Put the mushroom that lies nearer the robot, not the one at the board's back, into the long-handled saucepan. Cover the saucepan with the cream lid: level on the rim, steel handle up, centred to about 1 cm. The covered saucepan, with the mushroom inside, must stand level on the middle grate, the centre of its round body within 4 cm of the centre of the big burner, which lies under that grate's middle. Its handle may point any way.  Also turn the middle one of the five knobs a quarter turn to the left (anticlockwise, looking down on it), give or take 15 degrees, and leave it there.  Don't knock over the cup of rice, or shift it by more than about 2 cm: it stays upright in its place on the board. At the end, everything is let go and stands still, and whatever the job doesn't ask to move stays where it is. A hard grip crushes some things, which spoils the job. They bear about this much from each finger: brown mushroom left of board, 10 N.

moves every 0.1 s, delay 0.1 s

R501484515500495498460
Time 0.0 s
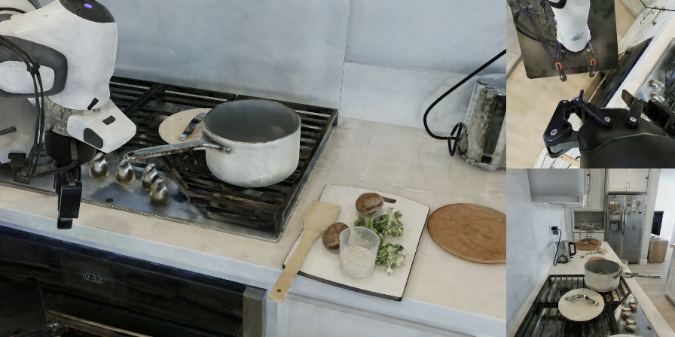C532 R423641449471596508470484594086e335555393

R502467530501490496460
R502461542501486496460
R501462548501485496466
R501469545500487498475
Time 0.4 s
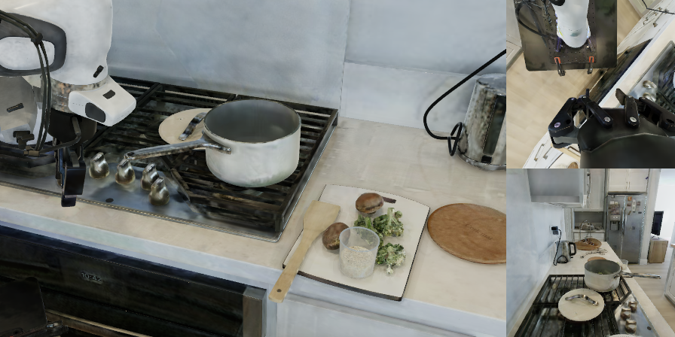C532 R424634456476597506462485591058e336554392

R502480545500488499485
R502488547500488499495
R503493549500488499500
R504496552501487498500
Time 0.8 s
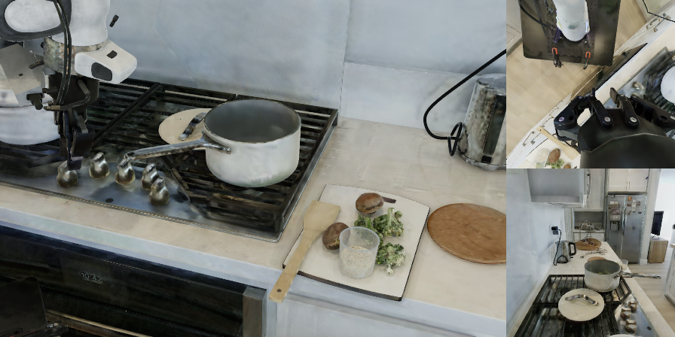C532 R424628468479598503450487586038e342552394

R506498555502487498500
R506498556502487498500
R507498556502488498500
R507498556502488498500
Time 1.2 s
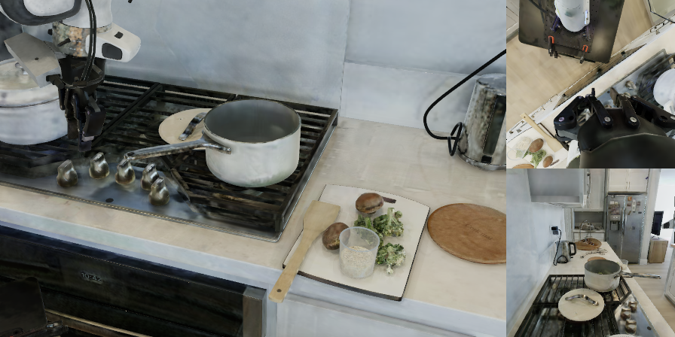C532 R424628482482598500440489579038e349548399

R507498557502487497500
R507498557502487497500
R507498556502487497500
R508499555502487497500
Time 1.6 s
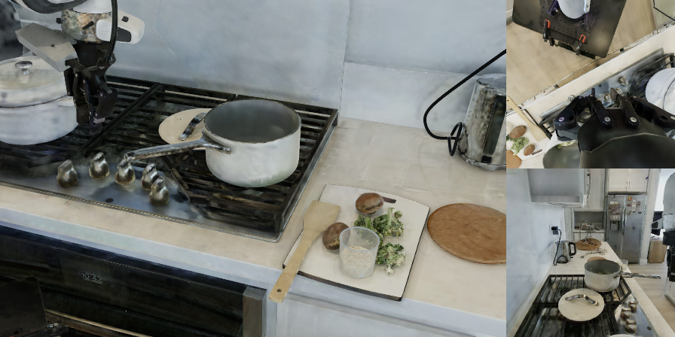C532 R425628500485599500430490570038e358546407

R509502554501486496500
R510506553501486495500
R509508548500487495500
R509518542500486495500
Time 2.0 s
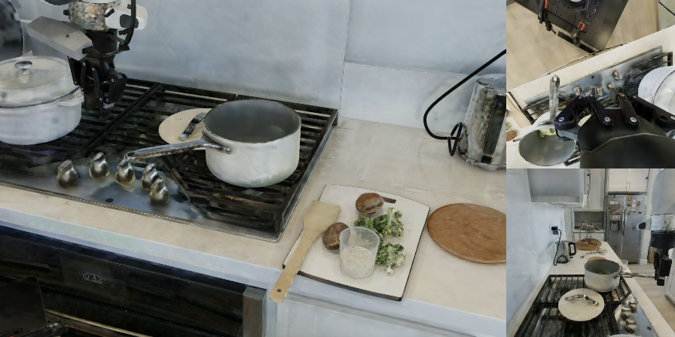C532 R425629514489599500421491561038e366545414

R509527537501486495500
R508530531501487495500
R507536526501487495500
R506539523501487495500
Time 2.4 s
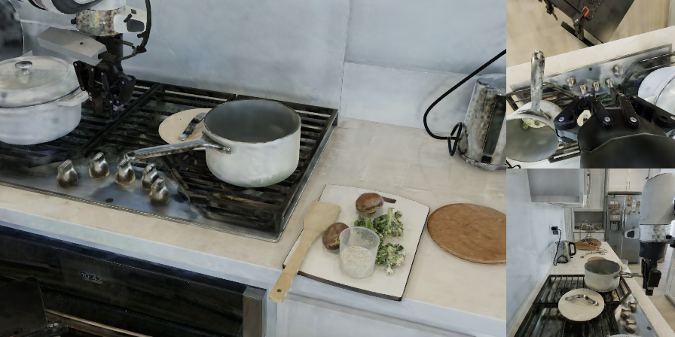C532 R426638524492600499414494551038e372545421

R506539521501487495500
R504531514501490496500
R504527512501491496500
R504522509501492496500
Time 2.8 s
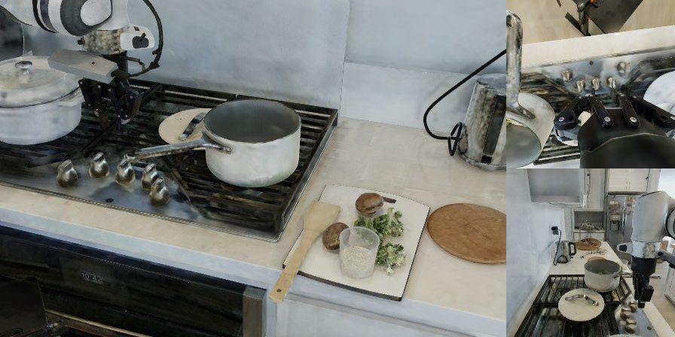C532 R427648529495600499410496543038e377546427

R503519508501492496500
R502517507501493496500
R502515506501494496500
R502513505501495497500
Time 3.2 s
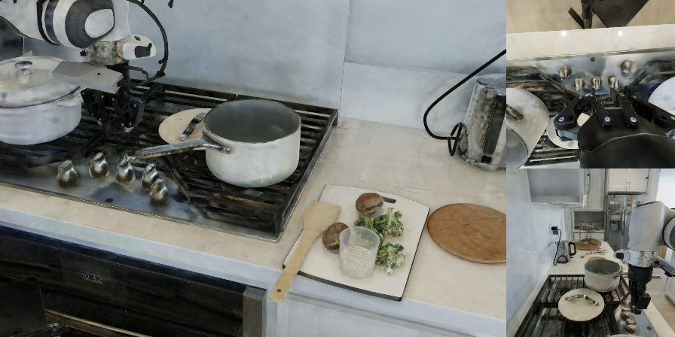C532 R427653531497600499408497538038e379547429

R502511505501495497500
R502510504501495497500
R502510504501496497500
R502509504501496497500
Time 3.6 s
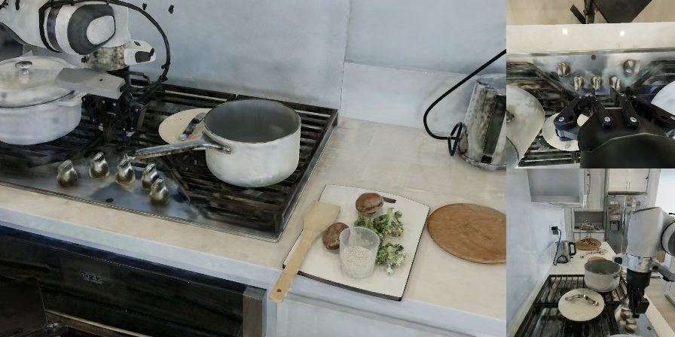C532 R427657533498600499406499535038e381548431

R502507503501497497500
R502504502501497498500
R502502500501498498500
R502500500501498498500
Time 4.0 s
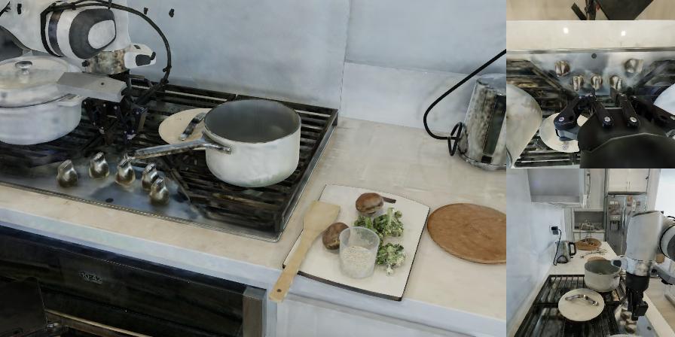C532 R427659533498600499406499534038e382548432

R502500500501498498500
R502500500501498498500
hold
hold
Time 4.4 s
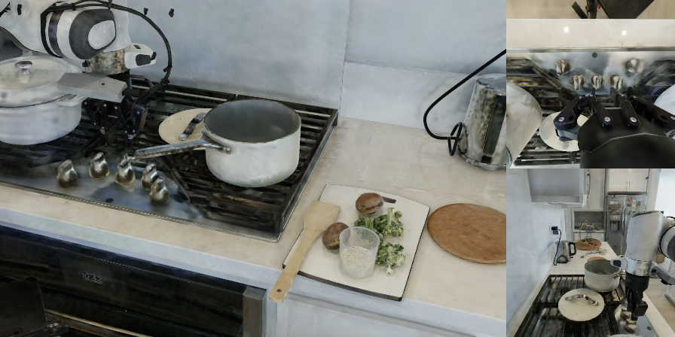C532 R428659534499600499405500533038e382548432

hold
R500499498
R500498498
R500498498
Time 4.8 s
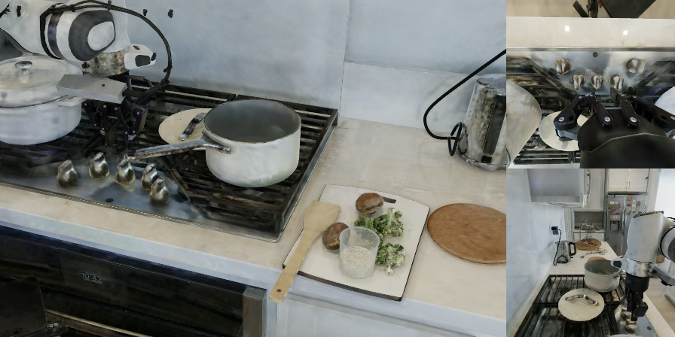C532 R428659534500600500405500532038e382548432

R500498498
R502507496
R504515494
R505520494500499500500
R504521495
R504520499
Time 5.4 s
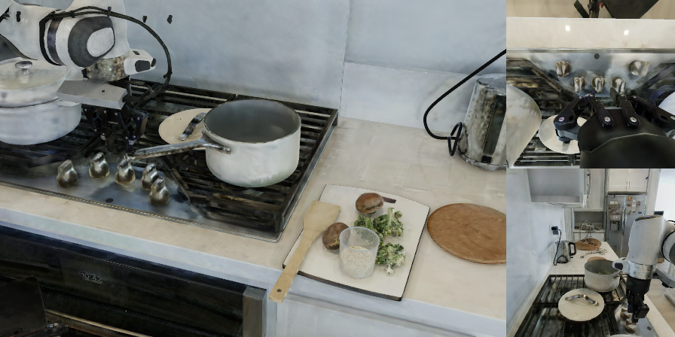C532 R428663532501600500405501531038e382548432

R503518501
R503517503
R503516504
R503513504
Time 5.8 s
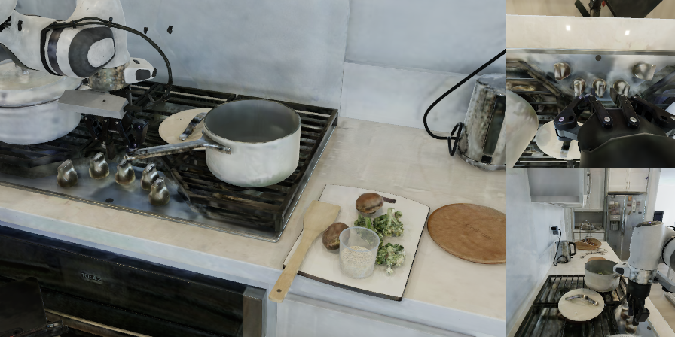C532 R428666531501600500405501531038e383548432

R503513504
R503513504
R503512503
R503510503
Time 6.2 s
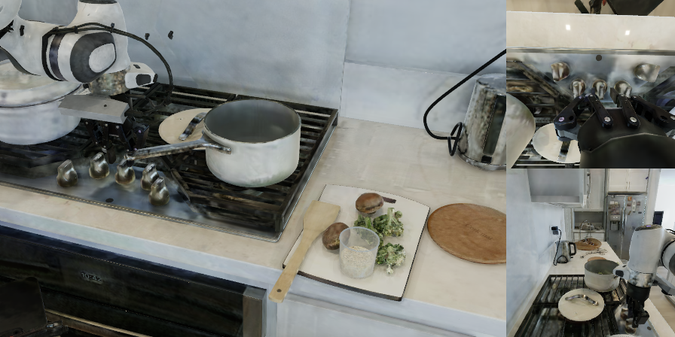C532 R428668531501600500405501530038e383549433

R503508503
R504506503
R504505504
R504504503500501500461
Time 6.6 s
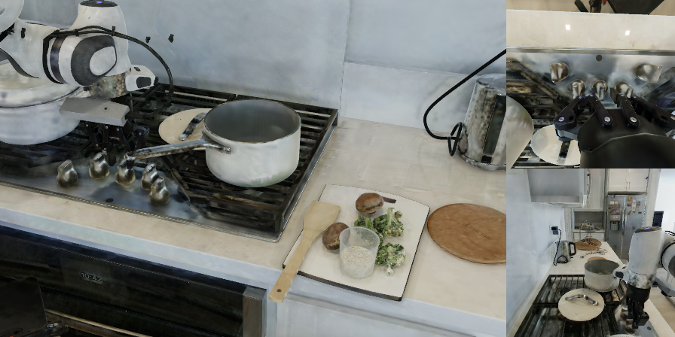C532 R428670531501600500405501530038e384549434

R503503504500501500461
R502501503500501500465
R501499503500501500475
R501499503500501500484
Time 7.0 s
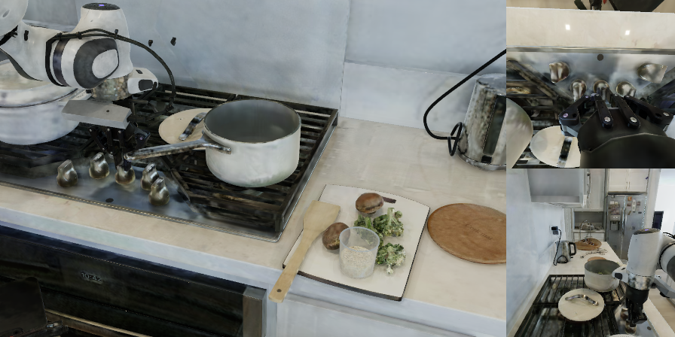C532 R429671531501600500405501530014e385549434

R502498502500501500487
R502498502500501500487
R502498502500501500487
R502498502
R502498502
R502498502
R502498502
R502498502500480500490
R502498502500460500490
R502498502500441500490
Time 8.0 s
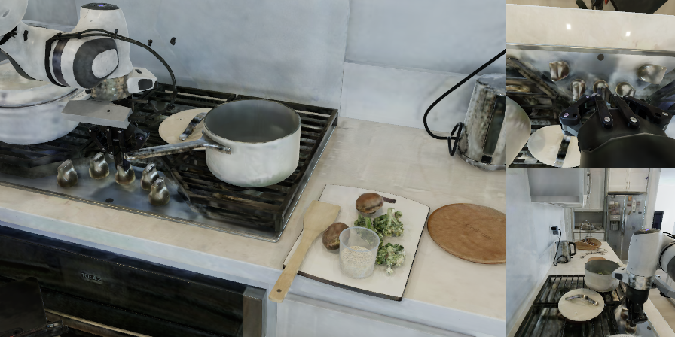C532 R429671531501600500401501517012e385549435

R501498502500432500490
R501499502500447501490
R500498502500444501490
R499498502499436501490
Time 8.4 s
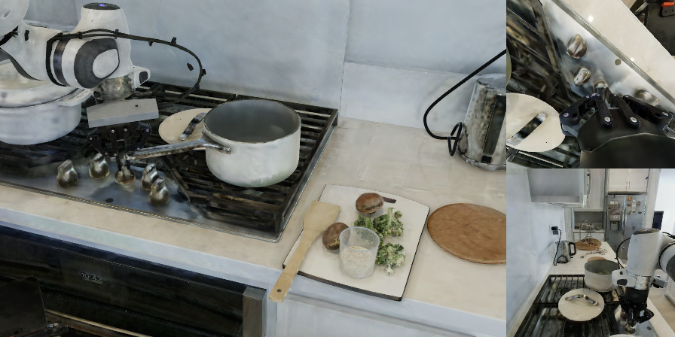C532 R429671531502600500406502465012e385549435

R499498502499429501490
R498498502499445501490
R498498501499442501490
R497498501499459501490
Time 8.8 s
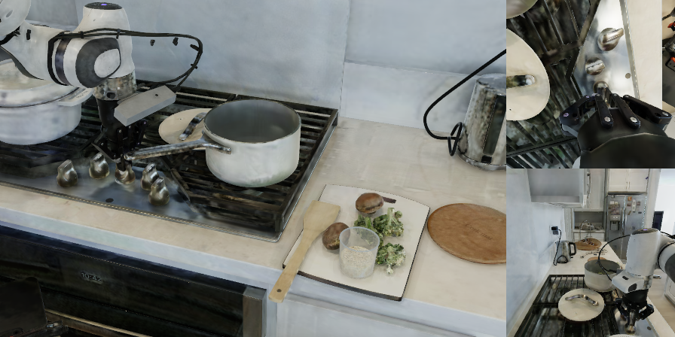C532 R429671532502600501448502415012e386550435

R497498500499473501490
R497498500499486501490
R497498500499492501490
R497498500499494501490
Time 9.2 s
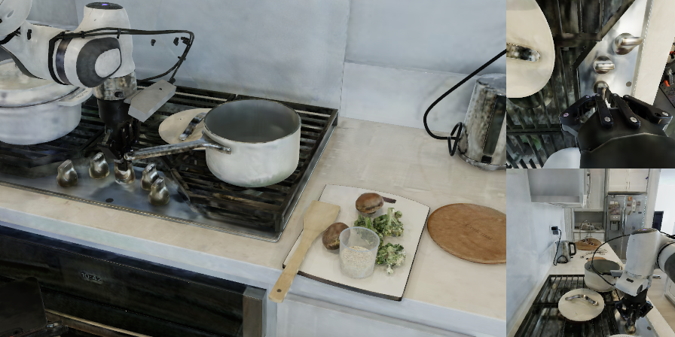C532 R430671532502600501466502406012e386550435

R497498500499496501490
R497498500499497501490
R497498500
R497498500
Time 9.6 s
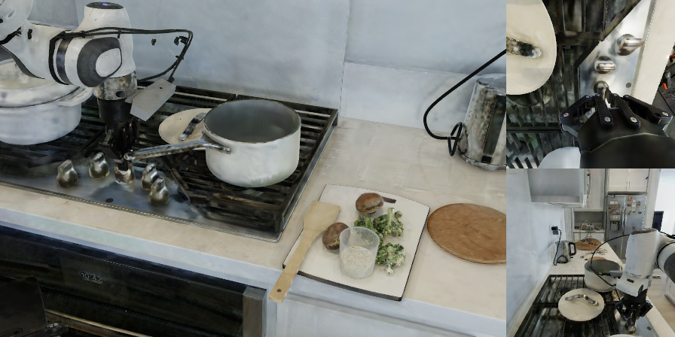C532 R430671532501600501469501405012e386550435

R497498500
R497499500
R497498500
R497498500
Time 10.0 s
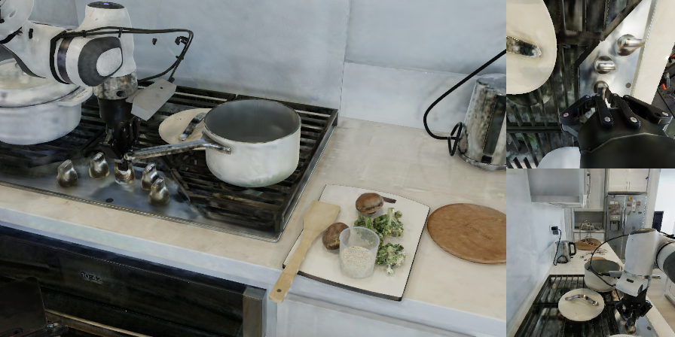C532 R430671532501600500470501405013e387550435

R497499500500501501523
R497499500500501501523
R497499500500501501522
R500500499501501500513
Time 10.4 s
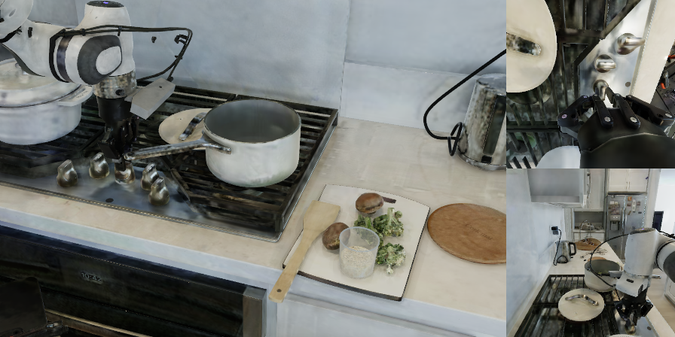C532 R428670532500600500471500404031e387550435

R502502497
R502502497
R503502497
R503502497
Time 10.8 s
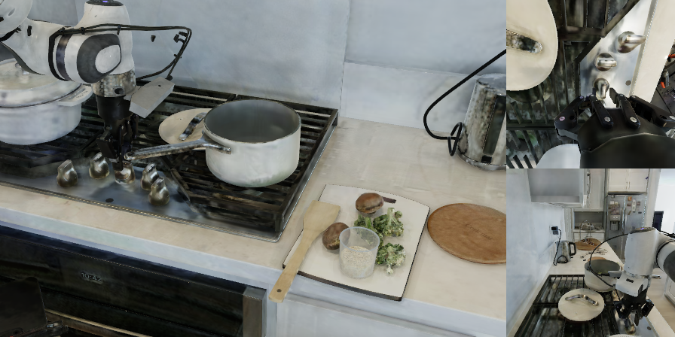C532 R428670532500600500470500405035e387550435

R502502497
R501502498
hold
hold
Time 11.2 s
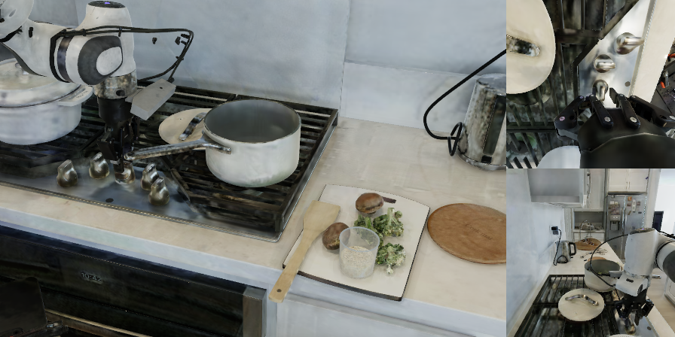C532 R429671532500600500470500405035e386550435

R503476499500501499527
R505453497500502500527
R518437489500507500524
R530430482499511500515
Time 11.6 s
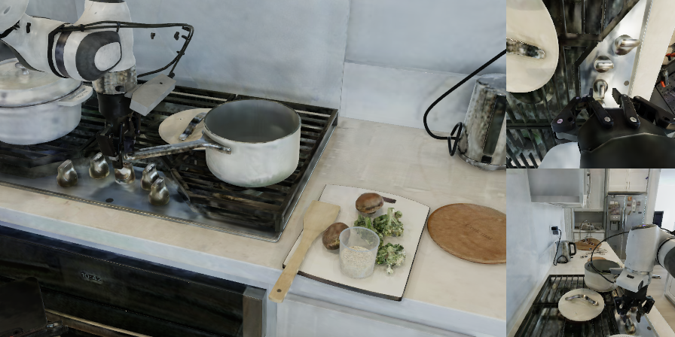C532 R430666532500600501467501406052e385549433

R540431476499514500505
R544435473498515501500
R545443473498517502500
R546448475498517503500
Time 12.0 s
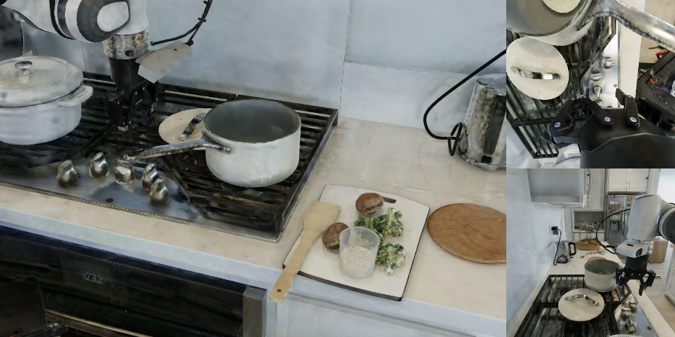C532 R444643524503600502453503412062e379546426

R544460477498516503500
R542470480498515503500
R538479482498513503500
R538487482498512503500
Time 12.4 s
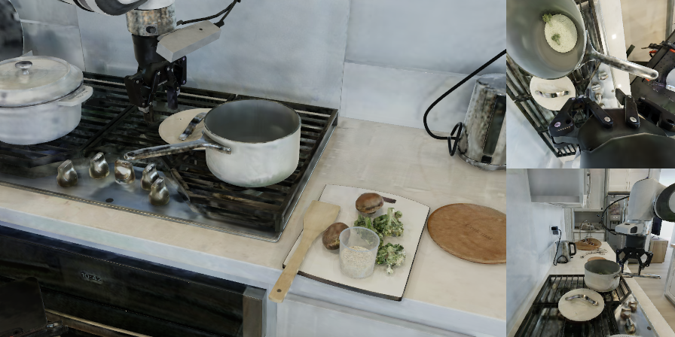C532 R457631516503600502439504421062e379546424

R540493482498512503500
R543497482498512503500
R533500488497509503500
R534502488497509503500
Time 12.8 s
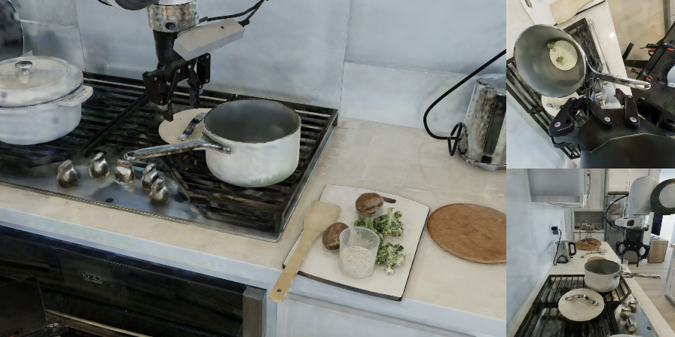C532 R468629509503600503431504428062e382546424

R537503487497509503500
R543503483497510503500
R537503485496508502500
R539505484496509502500
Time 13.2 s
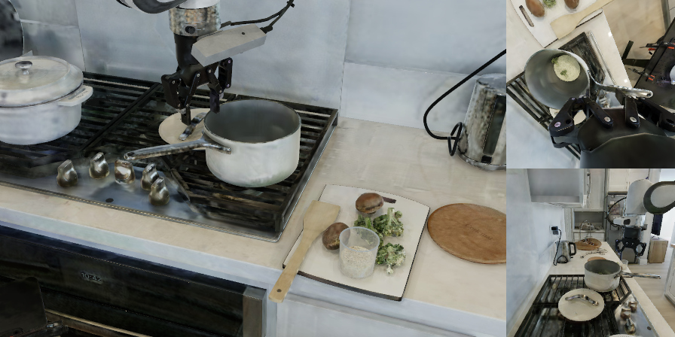C532 R477629505502600504424504435062e386547424

R541506483496510502500
R545507480496511502500
R538506484496508502500
R539509483495508502500
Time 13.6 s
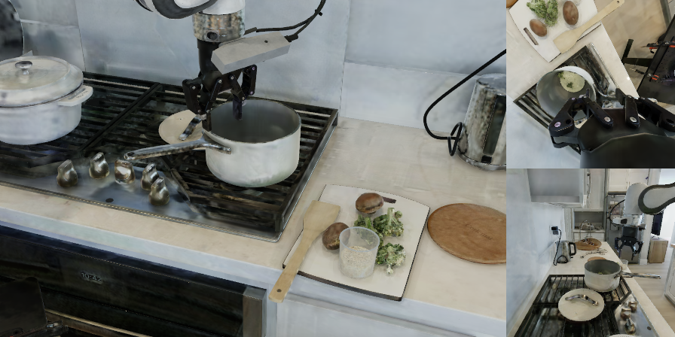C532 R488630500502600504418504442062e391549425

R540512482495509502500
R544515480495511502500
R536513484496508502500
R538517484496508502500
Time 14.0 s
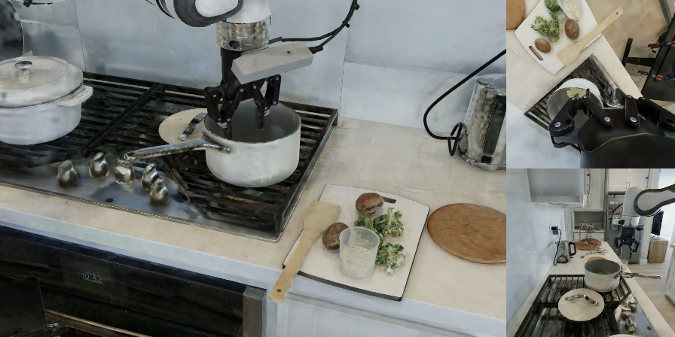C532 R497632495502600504413503450062e397551426

R539519484496509501500
R543522482496511501500
R536519485496508501500
R539523485496509501500
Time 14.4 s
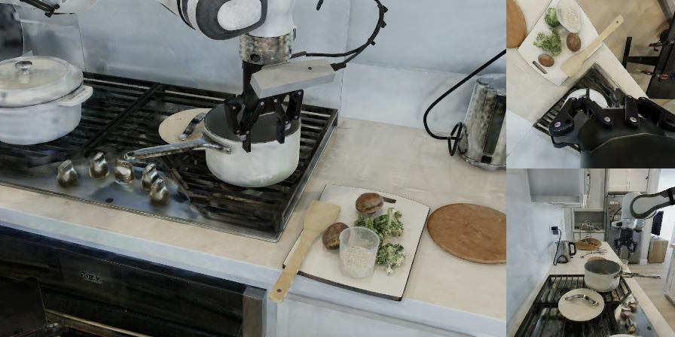C532 R506636489500600503409502458062e403553427

R541525485496509500500
R545529484496510500500
R539525487497508500500
R540527486497509500500
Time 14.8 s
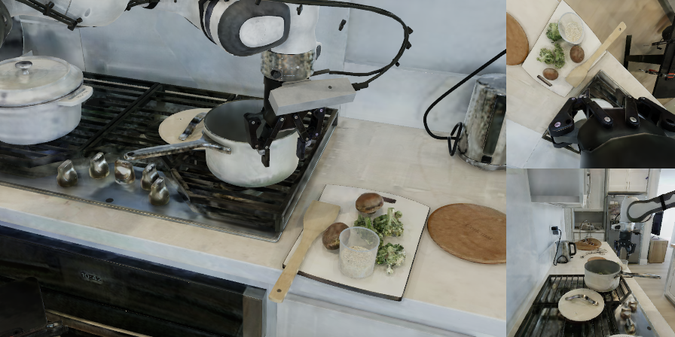C532 R515642485500600503406501466062e409557428

R542528485497510500500
R543529484497510500500
R538526487497508500500
R535524489497507500500
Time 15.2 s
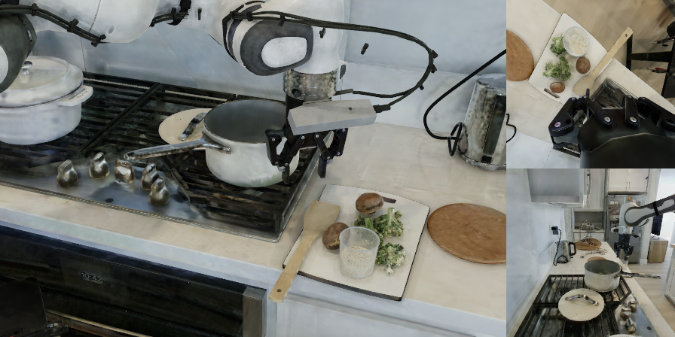C532 R524648480500600503403501475062e416561429

R532522491497507500500
R529520492497506500500
R526518492497505500500
R523517493497505500500
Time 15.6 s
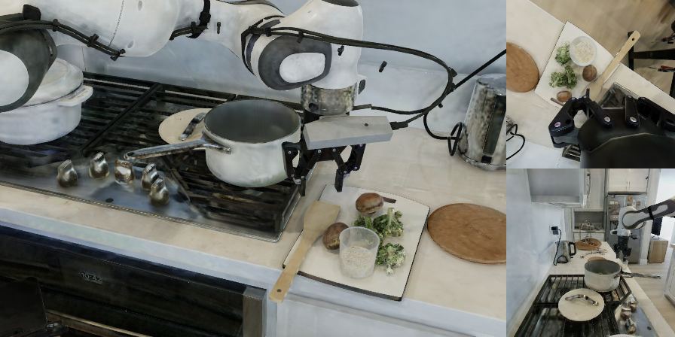C532 R530652477501600502402501481062e421565430

R520516494497504500500
R518515495497503500500
R517514495497503500500
R516514495497503500500
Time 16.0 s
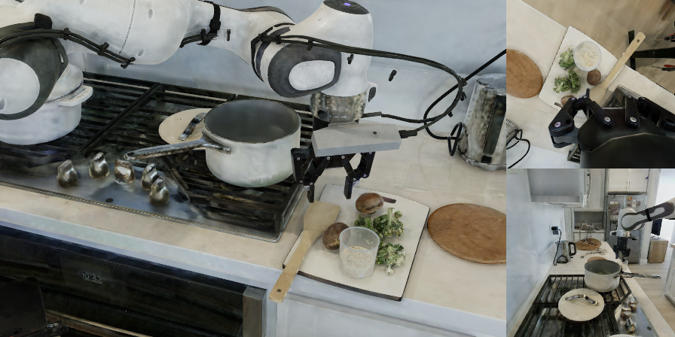C532 R534654476501600502401501484062e423567430

R516514495497503500500
R514513496497502501500
R512512497497502501500
R509511497
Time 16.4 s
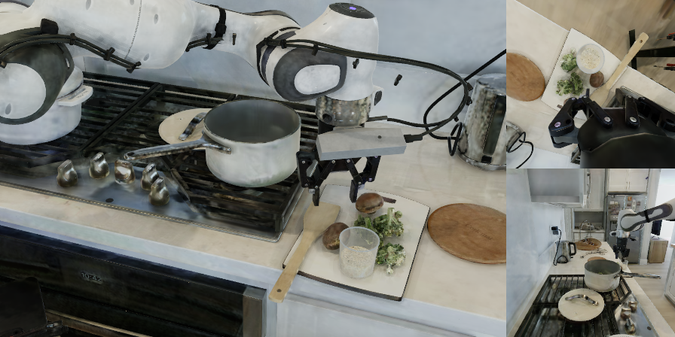C532 R536655475501600502401502486062e425569430

R507510497
R506509497
R506509497
R504508497
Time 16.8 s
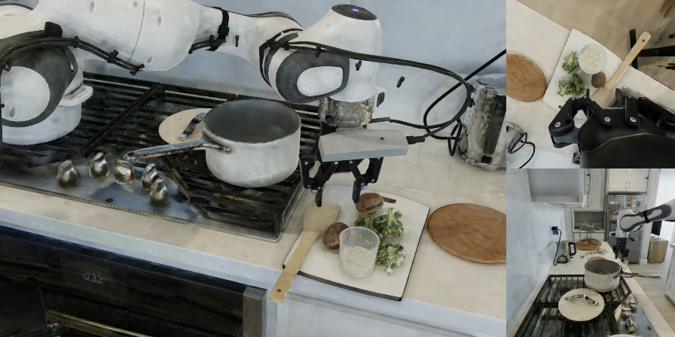C532 R537655475501600502401502487062e426570431

R503506497
R501503498
hold
R499498500
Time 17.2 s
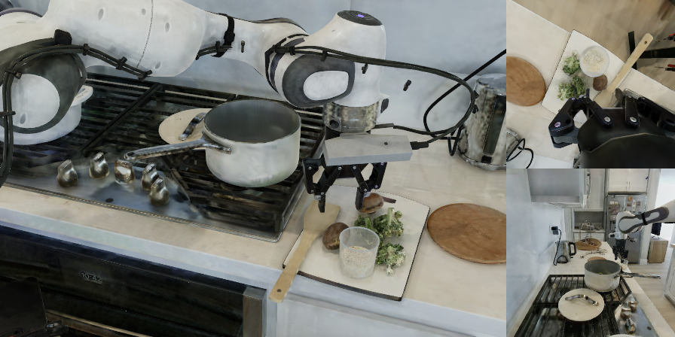C532 R538658474500600499401500487062e428572431

R498497501
R498498501
R497499501
R497500501
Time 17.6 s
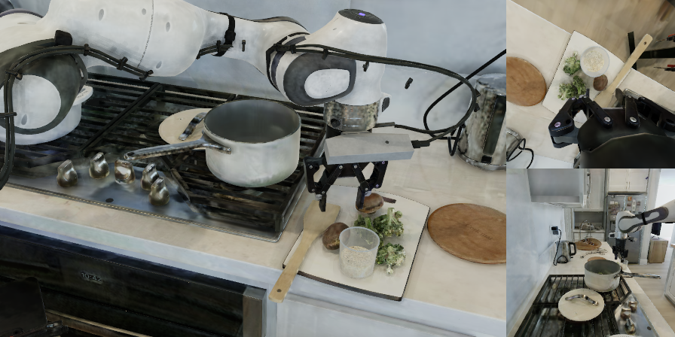C532 R538657474500600499401500487062e428572431

R497500501
R497500501
R497500500
R498500500
R498500499
R498500499
R498511498500494500500
R498522497501487500500
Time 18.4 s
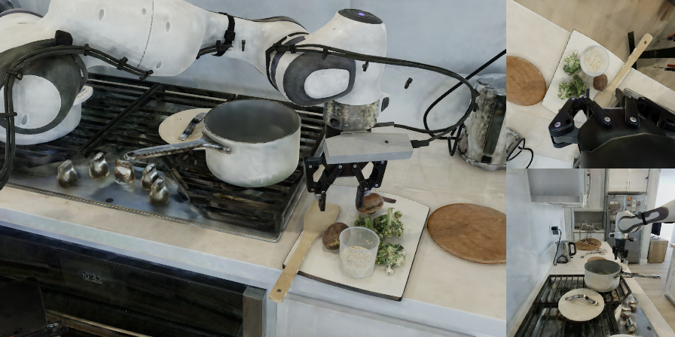C532 R538658475500600499401500487062e428572431

R499531497501486499500
R503534498502488498500
R505529498502492498500
R506525499502494498500
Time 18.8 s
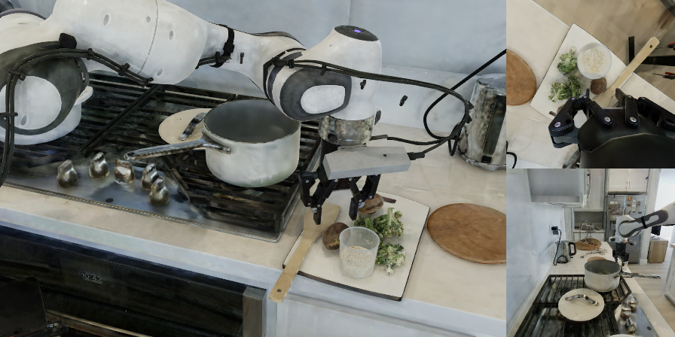C532 R536666474499600499403499477062e428573431

R507521500502496498500
R508518501502497498500
R508516501502497498500
R509515501502497498500
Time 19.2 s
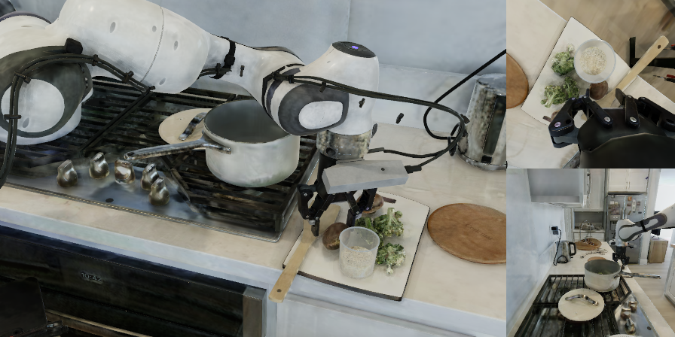C532 R535670474499600499403498475062e429573431

R509514501502498498500
R509514500502498498500
R509514500502498498500
R509512500502498498500
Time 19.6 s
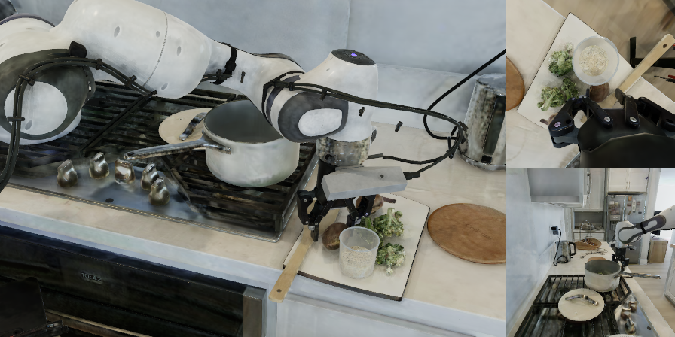C532 R535673474498600499403498475062e429574431

R509509501502498498500
R509506501502498498500
R509505501502498498500
R509504501502498498500
